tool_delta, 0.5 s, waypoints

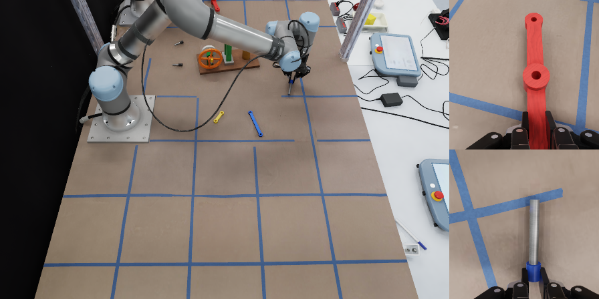R 307 999 972, -1 100 1, -97 -1 25, 16. L -77 991 1624, 16 80 -58, -96 -1 -27, 20. Camera 1018, 0 86 51, 100 0 0

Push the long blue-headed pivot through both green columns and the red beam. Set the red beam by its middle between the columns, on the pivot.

R516563429500500568485 L647523511508519450480
